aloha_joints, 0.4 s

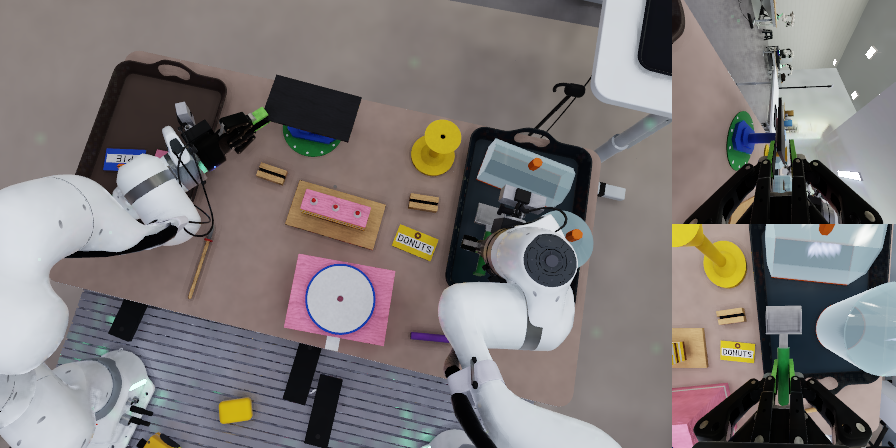R joints 1 -21 11 -150 1 142 15, 453 -337 111, 20 -2 -98, -6 -100 1, 19. L joints -29 17 19 -136 -146 112 71, 636 188 111, 75 -66 -2, 3 -1 100, 25. Camera 232 -73 1048, 21 5 -98, 22 -98 0
[-0.504, 0.288, 0.335, -2.372, -2.542, 1.957, 1.246, 0.29, 0.011, -0.366, 0.198, -2.620, 0.022, 2.486, 0.262, 0.21]

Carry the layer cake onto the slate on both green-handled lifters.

[-0.501, 0.103, 0.355, -2.449, -2.467, 2.051, 1.211, 0.29, 0.011, -0.365, 0.198, -2.619, 0.022, 2.487, 0.262, 0.00]
